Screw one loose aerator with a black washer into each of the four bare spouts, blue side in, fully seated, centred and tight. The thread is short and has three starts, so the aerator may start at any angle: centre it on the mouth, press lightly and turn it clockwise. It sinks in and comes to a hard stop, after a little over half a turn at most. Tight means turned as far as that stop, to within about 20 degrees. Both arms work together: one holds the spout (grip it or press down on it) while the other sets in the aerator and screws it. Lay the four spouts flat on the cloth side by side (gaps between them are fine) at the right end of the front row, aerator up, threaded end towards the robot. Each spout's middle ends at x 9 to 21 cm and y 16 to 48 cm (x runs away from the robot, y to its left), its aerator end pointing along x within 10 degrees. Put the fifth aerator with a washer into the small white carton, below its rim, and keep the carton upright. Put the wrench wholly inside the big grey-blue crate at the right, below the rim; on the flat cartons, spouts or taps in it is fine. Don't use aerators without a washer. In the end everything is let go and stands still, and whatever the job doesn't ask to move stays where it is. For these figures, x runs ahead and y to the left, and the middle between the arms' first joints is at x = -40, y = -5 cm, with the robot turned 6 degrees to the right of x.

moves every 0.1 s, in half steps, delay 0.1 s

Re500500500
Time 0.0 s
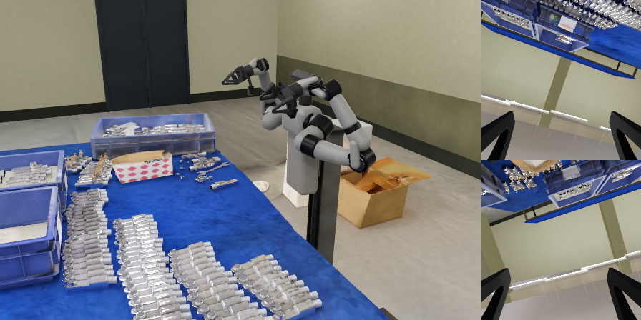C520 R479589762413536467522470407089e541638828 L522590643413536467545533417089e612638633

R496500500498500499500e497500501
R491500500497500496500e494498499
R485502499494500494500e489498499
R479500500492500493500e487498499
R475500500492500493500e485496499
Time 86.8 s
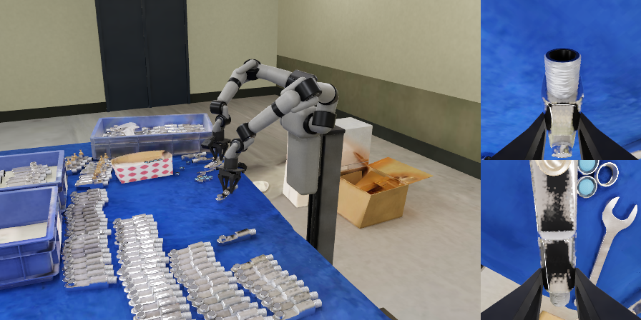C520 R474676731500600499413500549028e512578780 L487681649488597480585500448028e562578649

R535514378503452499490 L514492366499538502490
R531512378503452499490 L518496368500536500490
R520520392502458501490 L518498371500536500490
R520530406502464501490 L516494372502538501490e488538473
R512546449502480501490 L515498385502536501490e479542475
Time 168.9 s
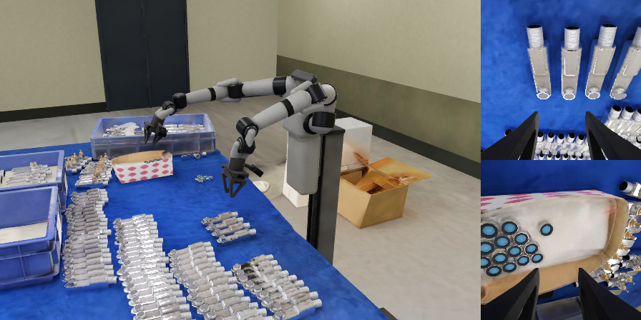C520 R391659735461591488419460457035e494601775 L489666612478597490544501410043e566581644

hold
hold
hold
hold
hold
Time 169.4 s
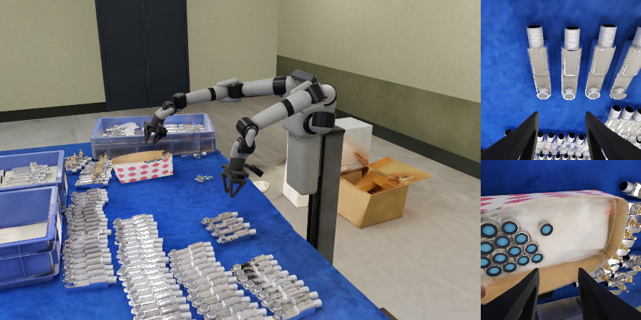C520 R391659735461591488419460457035e494601775 L489666612478597490544501410043e566581644

done
